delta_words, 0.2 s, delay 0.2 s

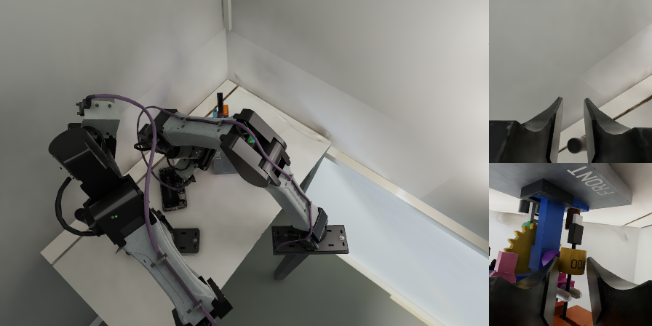R -67 736 471, 46 77 43, -78 12 62, 31. L -332 530 315, -54 30 78, 79 51 35, 23. Camera 837, 1 88 47, 100 -1 0

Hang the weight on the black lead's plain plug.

R left 2 down 13 near 2 tipaway 0 close 16 L right 0 tipaway 0 open 1
